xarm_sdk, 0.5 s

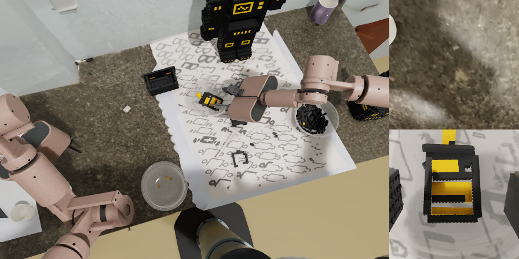R 526 -113 80, 48 46 -75, 73 -68 4, 59. L 424 407 122, 0 -2 -100, 66 -75 1, 82. Camera 214 64 833, 29 -7 -96, -25 -97 0
right.set_servo_cartesian([525.6, -113.1, 80.0, 176.8, -41.4, 48.9])
right.set_gripper_position(617)
left.set_servo_cartesian([424.4, 407.1, 121.9, 179.3, 0.6, 41.6])
left.set_gripper_position(845)

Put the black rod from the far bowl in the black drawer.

right.set_servo_cartesian([563.8, -67.5, 44.5, 179.2, -46.7, 47.6])
right.set_gripper_position(620)
left.set_servo_cartesian([424.3, 407.0, 121.7, 179.3, 0.6, 41.6])
